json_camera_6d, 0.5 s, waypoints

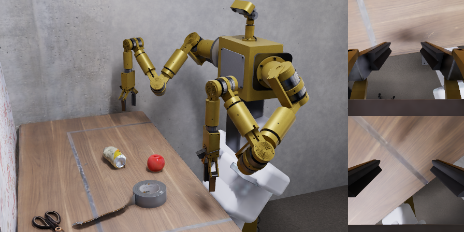R -260 -40 2333, -2 93 36, 44 -32 84, 91. L 132 256 1516, -1 93 36, -19 -35 92, 59. Camera 856, 0 -94 -34
{"right": {"position": [-0.260, -0.040, 2.333], "rotation": [-0.897, -0.177, 0.404, 0.441, -0.319, 0.839], "gripper": 0.091}, "left": {"position": [0.132, 0.256, 1.516], "rotation": [-0.982, 0.062, -0.179, -0.189, -0.354, 0.916], "gripper": 0.059}}

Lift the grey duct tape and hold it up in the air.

{"right": {"position": [-0.258, -0.039, 2.334], "rotation": [-0.898, -0.177, 0.402, 0.439, -0.321, 0.839], "gripper": 0.091}, "left": {"position": [0.091, 0.244, 1.512], "rotation": [-0.950, -0.148, 0.276, 0.311, -0.340, 0.887], "gripper": 0.062}}
